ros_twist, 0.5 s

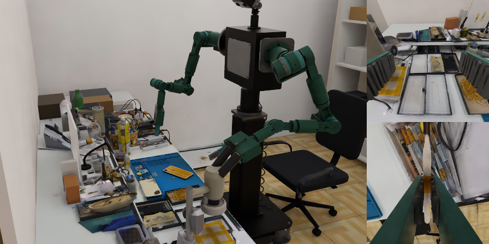R 381 -332 82, 14 -2 -99, -21 -98 -1, 9. L 361 479 267, 93 2 -38, 1 -100 -1, 80. Camera 937 1680 915, -32 -88 -34, -94 34 0

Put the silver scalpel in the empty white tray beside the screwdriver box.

right_twist: {linear: {x: 0.008, y: -0.195, z: -0.046}, angular: {x: 0.00, y: -0.01, z: -0.01}}
right_gripper: {position: 0.000}
left_twist: {linear: {x: 0.000, y: 0.000, z: 0.000}, angular: {x: 0.00, y: 0.00, z: 0.00}}
left_gripper: {position: 0.080}
